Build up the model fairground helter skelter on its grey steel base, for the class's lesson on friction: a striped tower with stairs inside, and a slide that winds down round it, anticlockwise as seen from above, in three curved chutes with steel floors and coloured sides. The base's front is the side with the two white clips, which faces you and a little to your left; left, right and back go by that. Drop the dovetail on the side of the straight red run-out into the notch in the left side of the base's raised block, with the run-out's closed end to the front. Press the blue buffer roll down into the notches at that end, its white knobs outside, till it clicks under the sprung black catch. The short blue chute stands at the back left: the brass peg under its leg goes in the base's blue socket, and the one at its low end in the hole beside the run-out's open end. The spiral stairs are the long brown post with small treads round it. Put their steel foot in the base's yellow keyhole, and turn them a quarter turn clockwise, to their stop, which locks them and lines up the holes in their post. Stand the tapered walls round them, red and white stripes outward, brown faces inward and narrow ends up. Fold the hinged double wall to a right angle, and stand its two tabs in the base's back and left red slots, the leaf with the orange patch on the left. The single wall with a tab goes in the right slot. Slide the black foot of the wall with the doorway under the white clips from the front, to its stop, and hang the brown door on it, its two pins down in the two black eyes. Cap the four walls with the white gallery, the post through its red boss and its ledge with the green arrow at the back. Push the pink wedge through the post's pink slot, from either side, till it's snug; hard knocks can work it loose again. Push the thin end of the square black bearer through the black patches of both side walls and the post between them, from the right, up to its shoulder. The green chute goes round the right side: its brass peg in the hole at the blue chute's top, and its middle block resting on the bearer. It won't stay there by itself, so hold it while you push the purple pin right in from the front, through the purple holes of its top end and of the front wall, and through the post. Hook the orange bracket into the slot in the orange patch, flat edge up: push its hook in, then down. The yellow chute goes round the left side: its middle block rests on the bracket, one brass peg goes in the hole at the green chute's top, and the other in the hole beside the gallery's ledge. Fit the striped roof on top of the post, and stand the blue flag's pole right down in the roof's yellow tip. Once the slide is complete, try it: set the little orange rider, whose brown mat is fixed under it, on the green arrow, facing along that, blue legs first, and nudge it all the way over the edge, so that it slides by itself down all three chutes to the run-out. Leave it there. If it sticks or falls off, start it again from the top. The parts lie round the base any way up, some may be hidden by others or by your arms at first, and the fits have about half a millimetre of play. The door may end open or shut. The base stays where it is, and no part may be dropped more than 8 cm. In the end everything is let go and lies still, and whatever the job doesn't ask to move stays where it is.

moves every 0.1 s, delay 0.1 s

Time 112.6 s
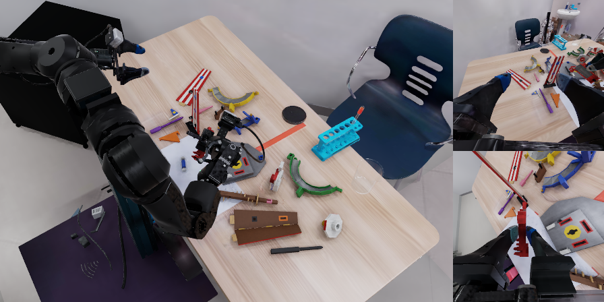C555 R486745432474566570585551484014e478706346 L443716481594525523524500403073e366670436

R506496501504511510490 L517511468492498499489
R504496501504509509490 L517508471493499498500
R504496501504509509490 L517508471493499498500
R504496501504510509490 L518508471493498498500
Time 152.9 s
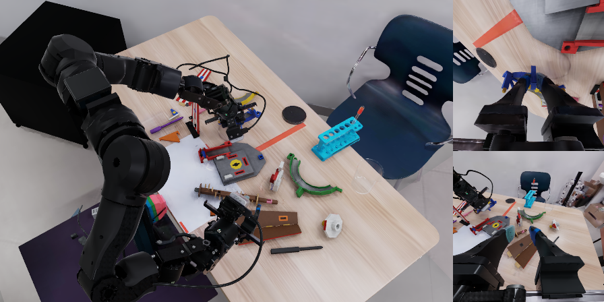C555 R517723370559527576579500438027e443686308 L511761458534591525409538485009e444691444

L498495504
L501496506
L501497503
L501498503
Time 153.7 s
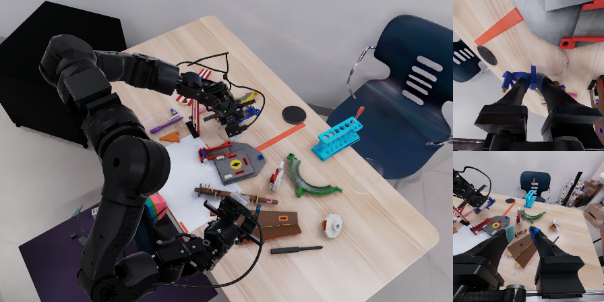C555 R517723370559527576579500438027e443686308 L510759458533591525408538486009e443691446

hold
L497503494499503498492
L495506487498506496492
L491506478495511495492
L486508470492514496492
R495501507500496499500 L485502470491515496492
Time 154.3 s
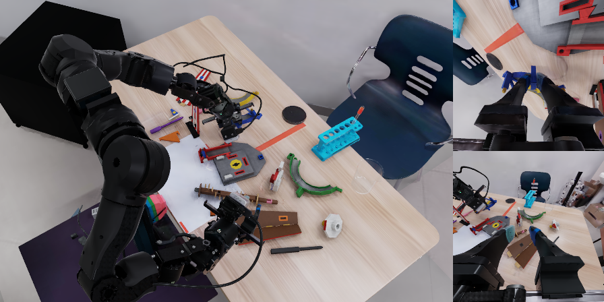C555 R517723370559527576579500438027e443686308 L510759453542589518410544493009e439691449

R490502515499493498500 L485498471491515497492
R484504525499487497500 L484494473491515497492
R481504531499484497500 L483492475492515496492
R488502521499489498500 L487495486495509498492
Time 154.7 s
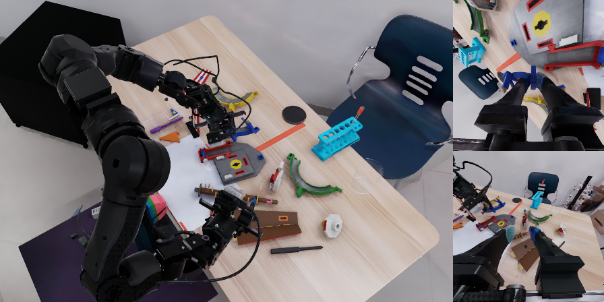C555 R513724376551526582586496449027e445687308 L505757441549587497413549507009e432690453

R488503520499490498500 L485494487495509499492
R484504527499486497500 L483490482493512498492e480499506
R487503521500489498500e516503499 L487493486495509498492e484502503
R488503521499489498500e518503499 L484493488495508498492
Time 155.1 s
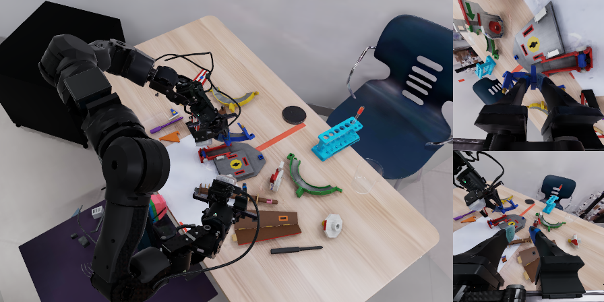C555 R507725386537526589593493464027e449689309 L501753435551585484417553516009e426689457

R483505526498486497500 L478490483493513498492
R487503520499489498500 L483492488495510498492
R488504520499489498500 L482492493496509498492
R484507526498486496500 L479487488495513497492e479496504
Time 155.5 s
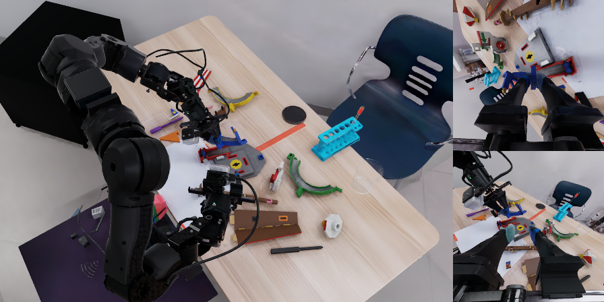C555 R502726394524526594597489479027e455691309 L494750430550582471421557523009e420687459

R487504520499489498500 L482491491496509499492e483500501
R488504520499490498500e519505505 L481492492495508499492
R486505524498488497500e523506508 L475492487494512499492
R487504520498489498500 L479493491496509499492
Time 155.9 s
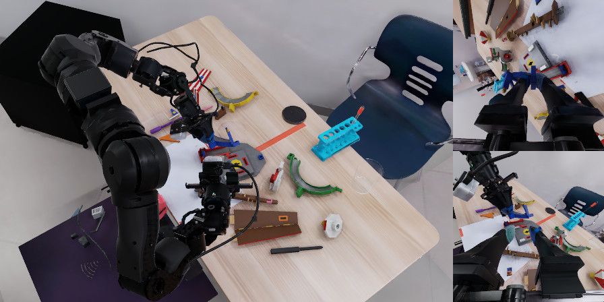C555 R496728403509527596599485495027e461694312 L488745426548578459427561531009e415685461

R491503516499491498500 L483496495498507499492e486499499
R491504515498492498500 L484496493497508499492e488502498
R492503514499494498500 L486497491496506500492
R494502513500496499500e514502506 L488499493497505501492
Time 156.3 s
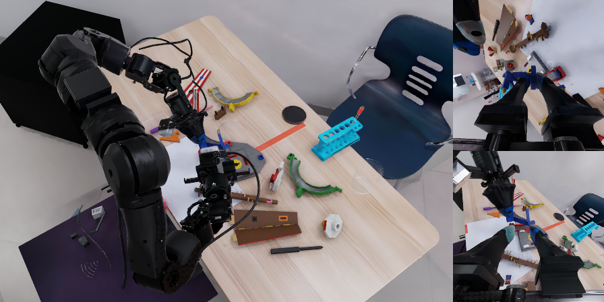C555 R493729410498529596598482508027e467697316 L482743424544575452432564537009e410684461

R495504511e514500505 L492499495497504501492
R497504508499497500500 L493499496498503501492
R497504507 L494500496498503500492
R499502505 L495500497e495505496
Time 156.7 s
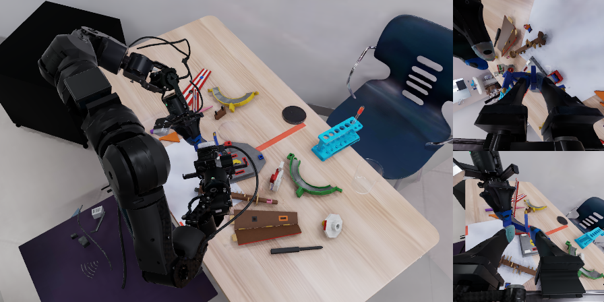C555 R491730414494529596597481512027e471698318 L479742422542574447434564538009e409683462

R498502505 L495501497e496505496
R499503507e507501504 L495501495498501501492
R499503508e508501505 L493501493498503502492
R499502506 L495500495498503501492
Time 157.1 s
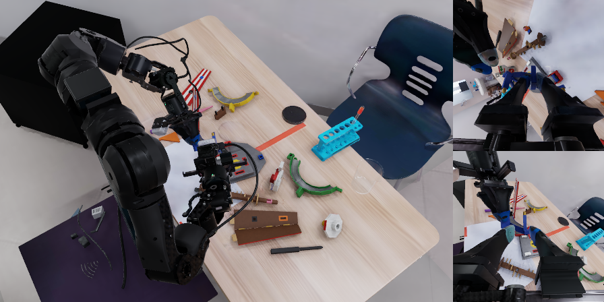C555 R490730416494528596598481512027e472698319 L478742422541574446435565540009e408684461

R500502502 L497500497
R500502501 L498501498
L498501498
L498501498
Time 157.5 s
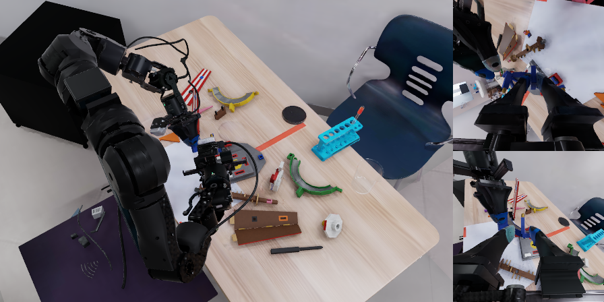C555 R490731417493529596597481512027e473699320 L477742421540573445436565540009e408684461

L498501498
L498501499
hold
hold
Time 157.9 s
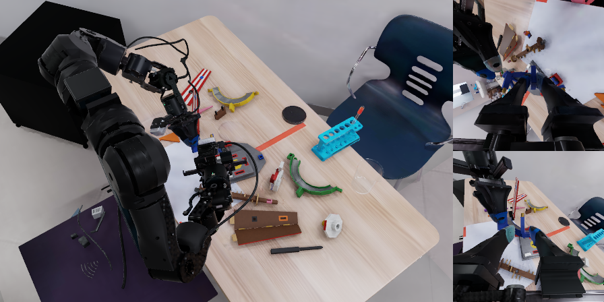C555 R490731417493529595597481512027e473699320 L477742421540573444436566540009e408684461

hold
R499502506500500499500
R499504511
R499503509
R500503507
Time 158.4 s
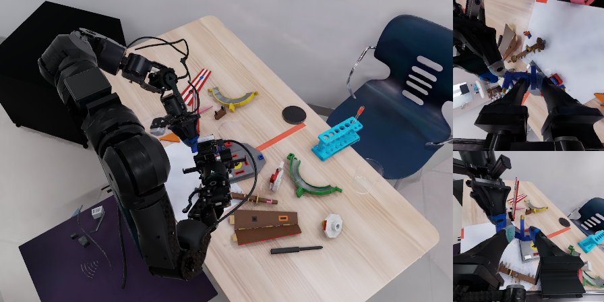C555 R490732419494529596597481512027e473700322 L477742421539573444436565540009e408684461

R500503507499500499500
R499502507
R500502507
R500503507
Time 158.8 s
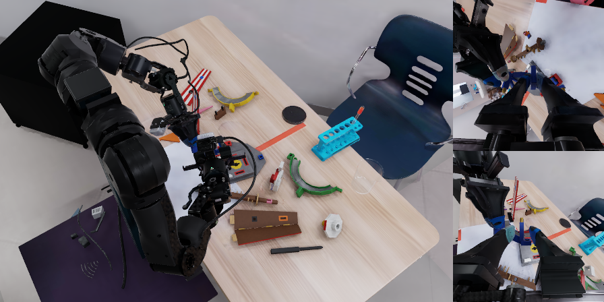C555 R490733422494529595597480512027e473701325 L477742421539573444436565540009e408684461

R500502506
R500501504
R500501503
R499501503
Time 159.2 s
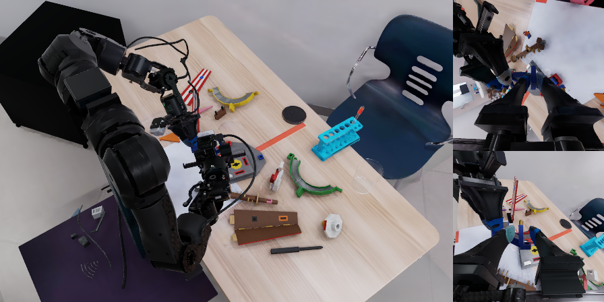C555 R490733424494529595597480512027e473702326 L477742421539573444436565540009e408684461

R499501502500500500473e505499500
R500501501500500500473e505498499
R500501499499500500486
R502501498499501499493
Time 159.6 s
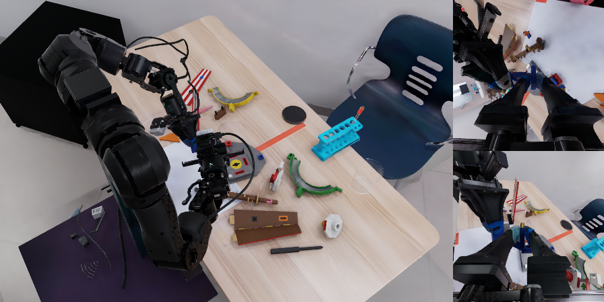C555 R489733425493529596597480513008e474702327 L477742421539573444436565540009e408684461

R502501498499501499493
R503502498499501499493
R503501498
R502501499
R501501499
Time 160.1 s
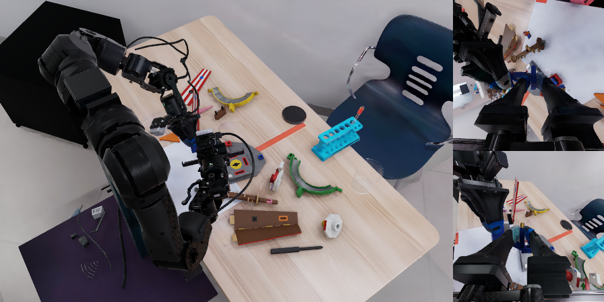C555 R489733425494529595597480513008e474702327 L477742421539573444436566540009e408684461

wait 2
L501500500500500500514
L500500500500500500514
L500499500500500500511
R497497502
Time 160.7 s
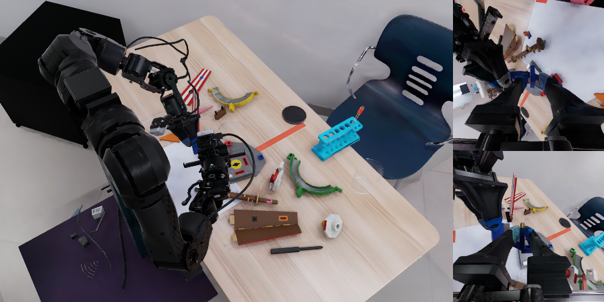C555 R490734425496531595597479511008e474702327 L477742421540573444436566540021e408684461

R497497502
R498497501
R499498501
L498497503
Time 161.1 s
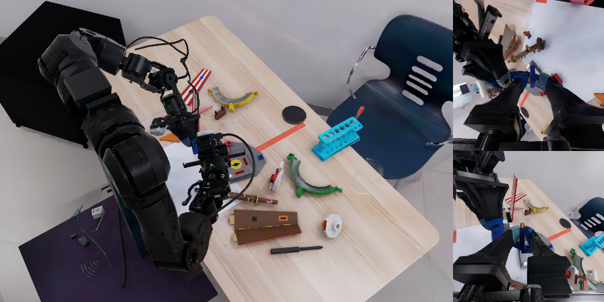C555 R490734425495531595597479512008e474702327 L477742421539573444436565540021e407684461

L495495506
L491487511
L490480516
L490478518501497498500
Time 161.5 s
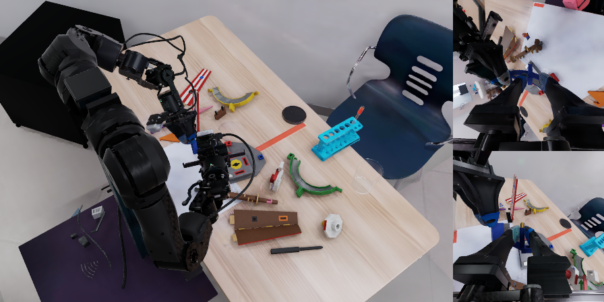C555 R490734425495530595597480512008e474702327 L474739423538573443435565540021e405681462

L491480518501495497500
L491486512501490494500
L492492509502484491500
L488496503501483491500
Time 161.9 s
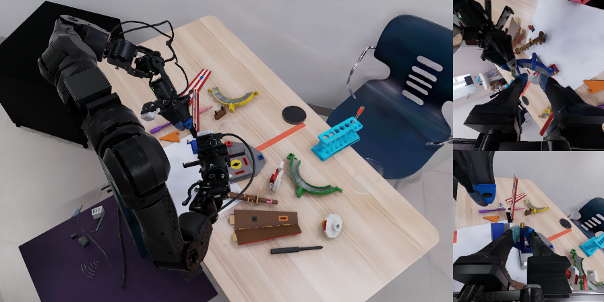C555 R490734425495530595597480512008e474702327 L473732429550570449437570534021e397675463

L485498501500483492500
L486498501499483493500
L486498501499483493500
L486498500499483492521
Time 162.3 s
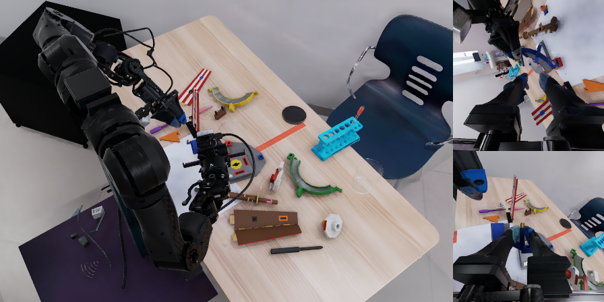C555 R490734425495530595597480512008e474702327 L470729431571561465442579519021e389669461

L486499499499483493521
R503495503499500505493 L486499499499483493512
R506489507497501509493 L487498498499483492500
R513483511495502512493 L487499498499483492500
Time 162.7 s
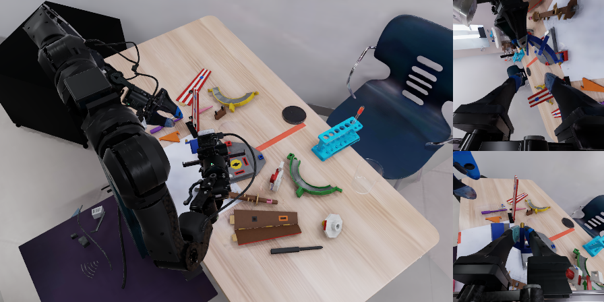C555 R490734425493532594598485512008e475702327 L467727433585550485450587506041e386666460

R516476513495502515493e518498512 L488499497498483492500
R518474513494503516493e522497513 L490498496497483491500
R517475512493503515493 L490497496497483491500
R514478509492503516493 L490498497497483491500e489522483
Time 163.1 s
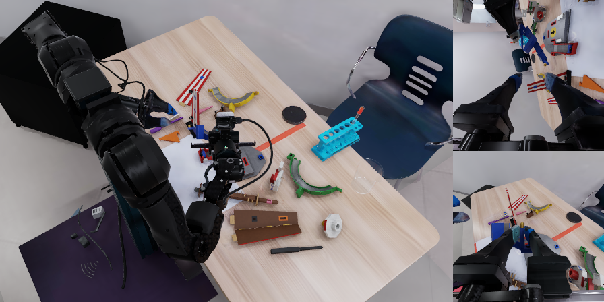C555 R496726430488538592599509509008e480702332 L464724435592537507463593497041e385670458

R514477509492504516493 L490498497497483491500e488524479
R511478508492505515493 L488500499497481491500
R509479508491505515493 L488501497497481492500
R505483506491506516493 L492499499497484492500
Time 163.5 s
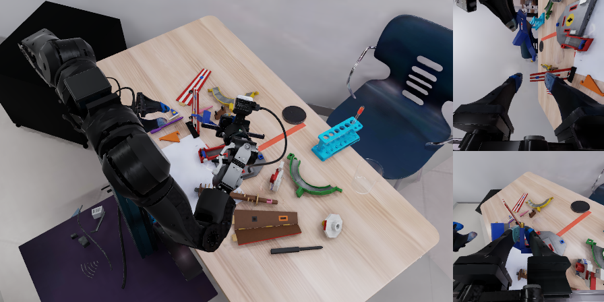C555 R501718433485546587594533499008e486701338 L461722435593524529478597491041e382678452

R503484505491506515493 L494499499497487493500
R498491503490506515493 L499500502498490495500
R495493504491506515493 L504501504498492496500
R489501503491506516493 L509501506499495497500
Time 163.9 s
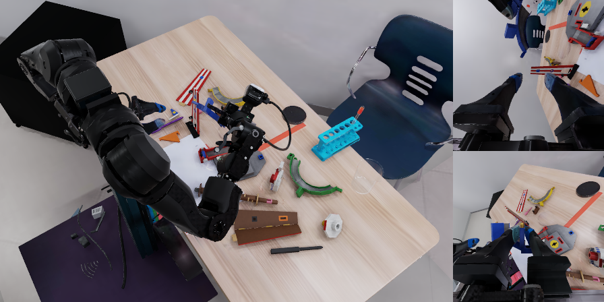C555 R502714434482554582584553484008e488701344 L459722436589517543488598486041e380684446

R486506504491506516493 L512501506
R481515505491505517493 L509500505
R477521506492504518493 L505498503
R476525504492502517493 L502499501
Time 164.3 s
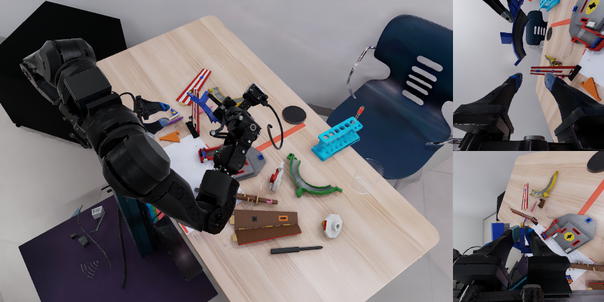C555 R497716437477557579568567471008e487702348 L462722437587516546490598484041e381687445

R478523502493501515493 L502499501e497501495
R482518502495500512493 L502499501e496501495
R488512501497500508493e489505507
R489510499497500507493e489505506 L499502498
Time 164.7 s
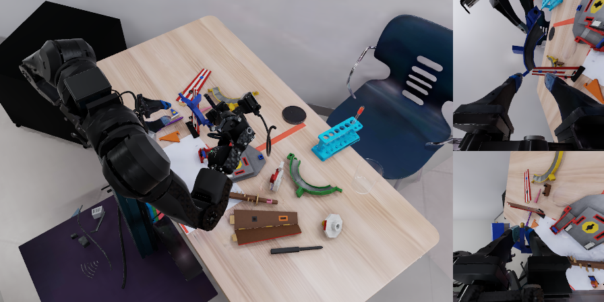C555 R490723439469558575555576464008e483704351 L463721438588515546491599485041e381687444

R490508498497500508493
R491508497496500507493
R493506498497500506493
R493505497498500506493
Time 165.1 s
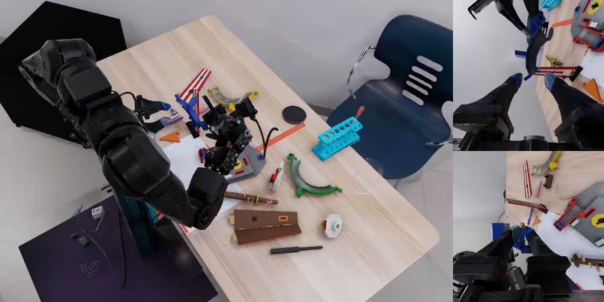C555 R487726439465558574548579461008e480705352 L462722438587515546491598485041e381687444

R492505495497500507493
R493504495497500506493
R494502496498500505493
R494502496498500505493
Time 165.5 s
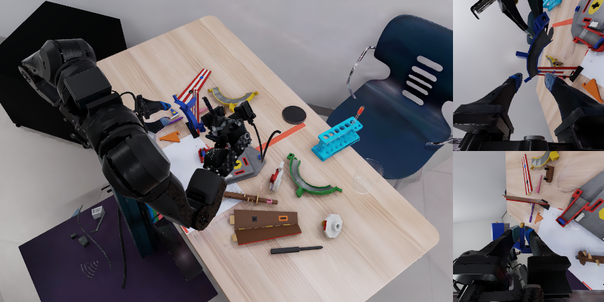C555 R485727437461557573542581459008e479705352 L462722438587515546491598485041e381687444

R495502497498500503493
R497501498
R498500499
R498500499
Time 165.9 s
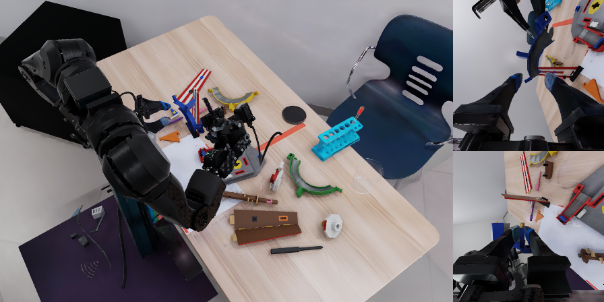C555 R485728437460557572539581457008e479706352 L462722438587515546491598485041e381687444

R498500499
R498500499
R498500499
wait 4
L506501502
L512502504
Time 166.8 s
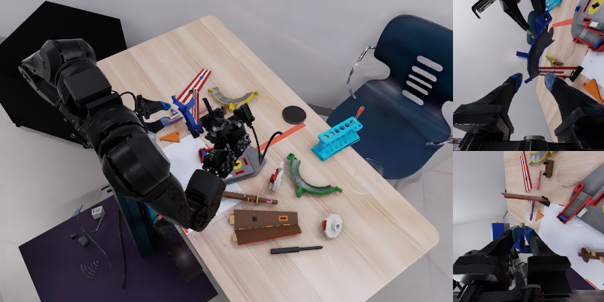C555 R484728437460557572539581457008e479706352 L463722438587516546490598484041e381687444

L510500504
L511498505
L510500505
L510499506
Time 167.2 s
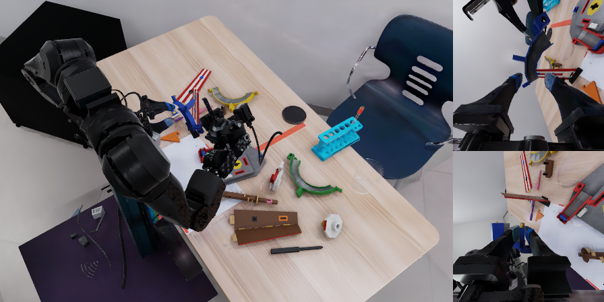C555 R484728437460557572539581457008e479706352 L466723439587517546489598484041e382689444

L509498505
L509499505
L506499504
L505498504
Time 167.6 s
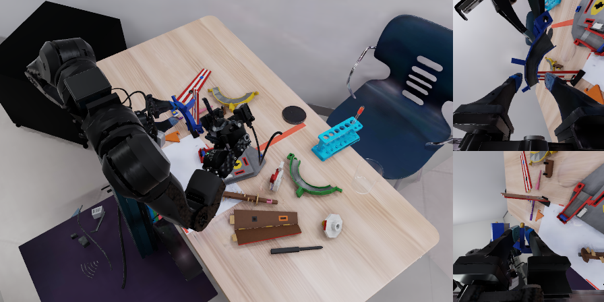C555 R484728437460557572539581457008e479706352 L468724440587517546490598484041e383690444

L505499503
L505499503e500503496
L505499503e499503495
L502499502500499499460
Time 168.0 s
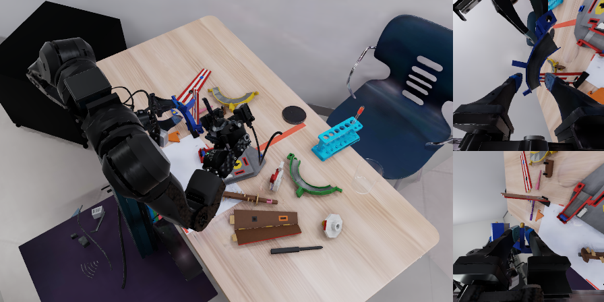C555 R484728437460557572539581457008e479706352 L470723441588515546491598485041e384691443

L500501500499499500460
L499500500499500500473
L500500500500500500475
L500500500500500500475
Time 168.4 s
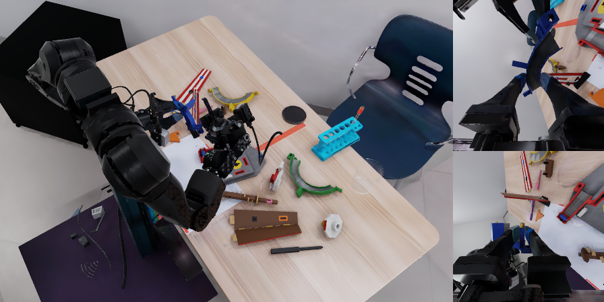C555 R484728437460557572539581457008e479706352 L471723441588515546491598485026e384691443

L500500500500500500475
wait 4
R500500500500500500515
R500500500500500500515
R500500500500500500512
hold
hold
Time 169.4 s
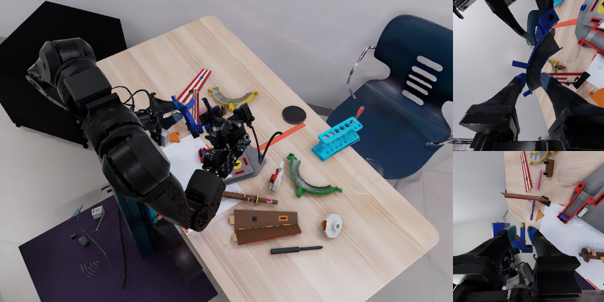C555 R484728437460557572539582457021e479706352 L471723441587515546491598484026e384691443

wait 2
R502498497
R504495493
R508489486
R513486480
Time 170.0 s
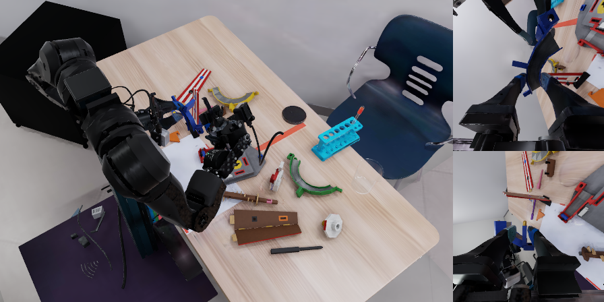C555 R484726435459556572539582458021e479705351 L471723441587515546491598484026e384691443

R514486477500501498500
R513488477500501496500
R513495474501503490500
R515499472502505484500
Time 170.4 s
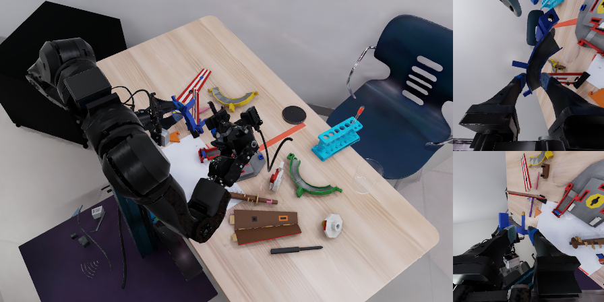C555 R489721427462558572542580458021e481704344 L471723441587515546491598484026e384691443

R514502470502505482500
R514501471502505482500e482497469
R514502471502506482500e479496470 L504504500496499501490
R514502472503506482500 L508508500492498503490
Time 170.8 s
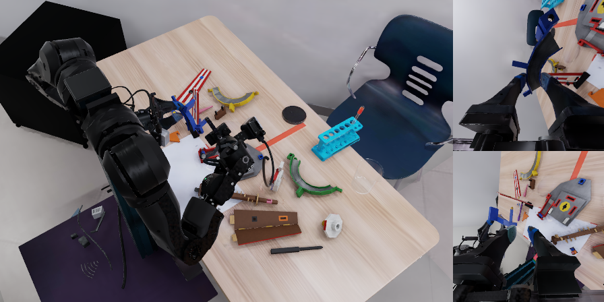C555 R495721415482562576557570457021e476703331 L471724441587516546490598484026e384691443

R513503471502505482500 L515511499487498505490
R513502470502505483500 L521512499485497505490
R513502470502506483500 L525510500484497504490e514515493
R514503470502506482500 L527510501484497504490
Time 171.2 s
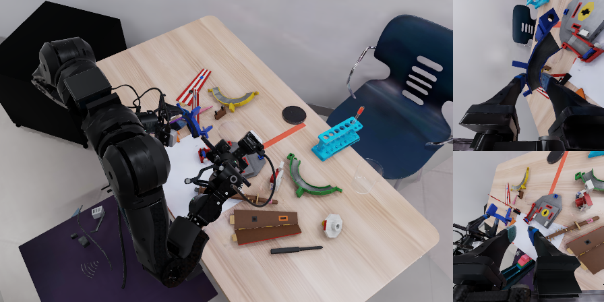C555 R501722404504561579569555454021e467699319 L475731441583534545481592466026e387694442

R512503471502505482500 L525510502484496504490
R513503470501505483500 L525511501484496504490
R513503470501505483500 L526510501483496504490
R513503470502506483500 L527510501483496505490
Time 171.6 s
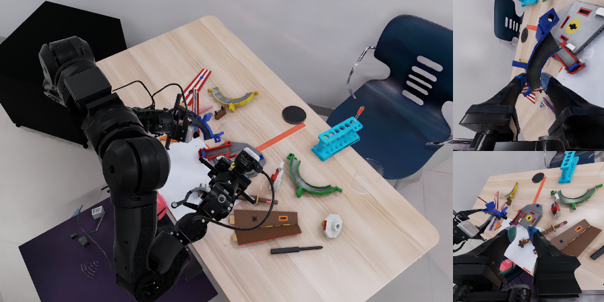C555 R507722393525554580578538450021e457693311 L482738440576552538474579444026e393699440

R512503470502506483500 L527509502484496504490
R513505469502506484500 L527510502484496504490
R514505469502506484500 L526511502484496505490
R514506468502507484500 L527511502484496505490
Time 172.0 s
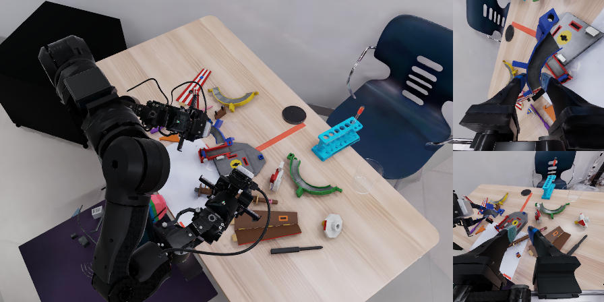C555 R512721383543541580582519446021e449688307 L490745440569567527470560426026e402703438

R511505472501506486500 L527510502484496505490
R510505476501505489500 L527511502483496506490
R508503482501504491500 L527511502483496506490
R507504484500504493500 L527510502484495505490
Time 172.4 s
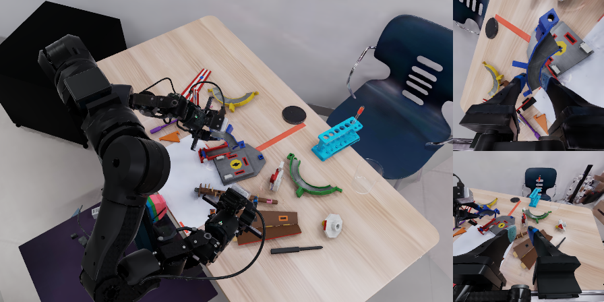C555 R516722373555529578581504441021e444686308 L498751440560579512469537413026e413705437

R503503491500502496500 L527510501484495505490
R502502495 L526510500484496505490
R501501498 L519504501490498503490
R501501498 L517502501491498502490
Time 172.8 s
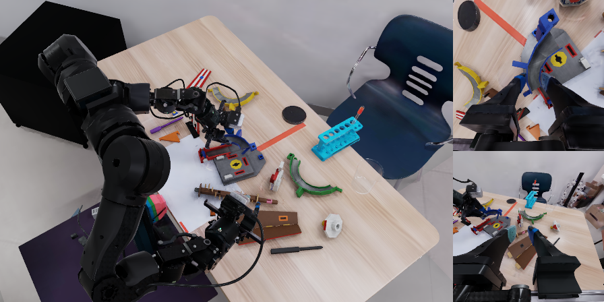C555 R517723370558526577580500440021e443686308 L505758440551586499472516405026e425705436

R500501498e503497496 L516504498490498502490
R500501498e503497496 L513502500493498501490
R499502499 L512501499495499500490
L510503498496499499490
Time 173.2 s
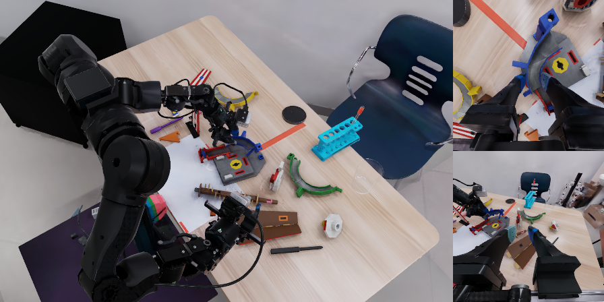C555 R518723370559526576579500439021e443686308 L509760440548587492473505404026e432703436

L508504498496499500490
L507502498
L506501499
L505502498e504496505
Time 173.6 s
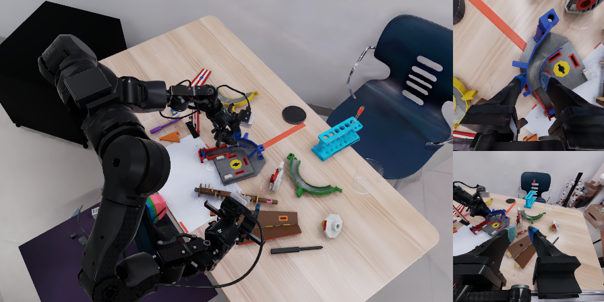C555 R517723370559526576579500439021e443686307 L510763440547588489474502403026e435702436

L504505498e504496505
L502504501
L501501504
L502499502
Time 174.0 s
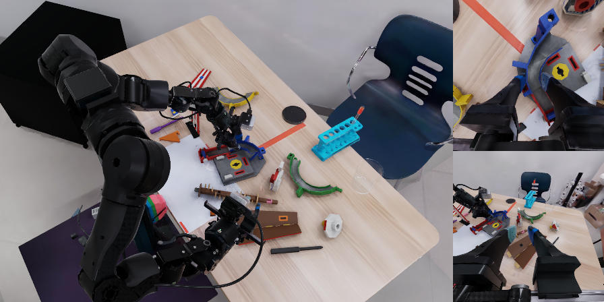C555 R517723370559526576579500439021e443686307 L511764439548587487474501404026e436701437

L502498501
L502498501
hold
hold
hold
